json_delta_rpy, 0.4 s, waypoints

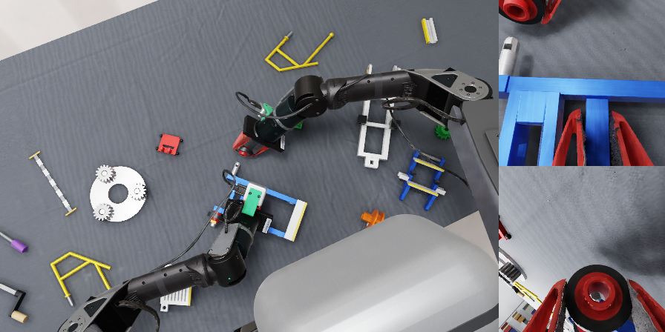R 448 -34 40, 2 63 -78, -59 -62 -52, 43. L 332 -3 24, 47 -51 -71, -73 -68 0, 16. Camera 217 68 923, 21 -10 -97, -44 -90 0

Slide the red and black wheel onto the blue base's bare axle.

{"right": {"position": {"x": -1.8, "y": 5.2, "z": -3.6}, "rotation": {"roll": 0.7, "pitch": 1.9, "yaw": -1.0}, "grip": 0.00}, "left": {"position": {"x": 0.0, "y": 0.1, "z": -0.1}, "rotation": {"roll": 0.1, "pitch": 0.0, "yaw": 0.1}, "grip": 0.00}}
